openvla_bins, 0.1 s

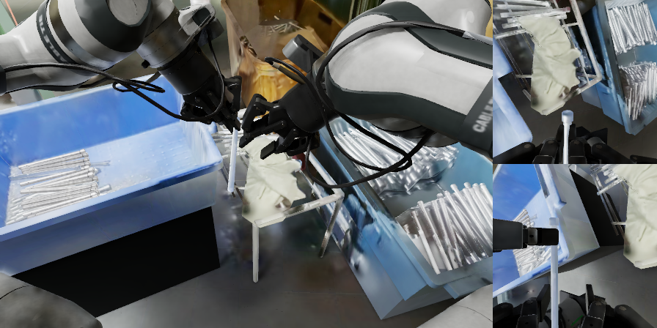R 15 -30 561, -59 42 68, 80 42 43, 45. L -25 -75 612, 52 59 62, 86 -31 -41, 9. Camera 820, 0 -67 -74

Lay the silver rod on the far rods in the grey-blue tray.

126 129 129 128 128 128 127 131 128 127 129 128 126 1
